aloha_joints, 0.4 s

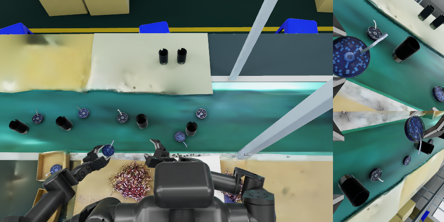R joints -20 -23 77 -111 -4 40 -15, 325 145 130, 61 65 -45, 79 -40 47, 78. L joints 67 67 19 -113 8 -5 -6, 298 377 125, 65 -36 -66, -75 -46 -48, 62. Camera 45 30 1313, 38 2 -92, 1 -100 -2
[1.161, 1.174, 0.333, -1.968, 0.142, -0.088, -0.106, 0.58, -0.346, -0.399, 1.336, -1.945, -0.065, 0.693, -0.267, 0.73]

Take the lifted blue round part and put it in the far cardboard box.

[1.177, 1.051, 0.396, -1.948, 0.307, -0.013, -0.109, 0.42, -0.250, -0.467, 1.230, -1.976, -0.138, 0.635, -0.337, 0.94]
